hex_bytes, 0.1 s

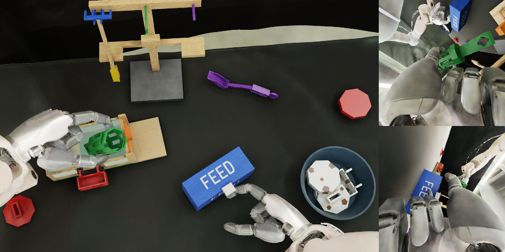R 92 996 135, -94 34 -3, -10 -35 -93, 61, tips -54 -63 202, -52 -137 201, -22 -78 97, -3 -80 91, 16 -86 80. L -160 815 239, 81 58 -10, 12 0 99, 41, tips -47 72 197, -46 125 198, -25 79 98, -3 80 93, 15 86 83. Camera 1055, 0 95 32, 100 0 0

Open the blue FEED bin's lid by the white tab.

79E8247CD7F583F7F15F3800800800800800800800800800800800800800800800800800800800800800C3A800800800800800800800800800800800800800800800
